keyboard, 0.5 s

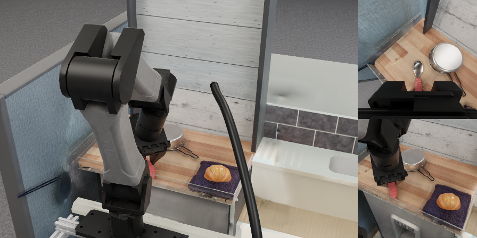R -75 633 919, -21 83 52, 93 1 36, 19. Camera 647, 0 49 87, 100 0 0

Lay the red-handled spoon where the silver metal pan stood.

> a1 f1 x5
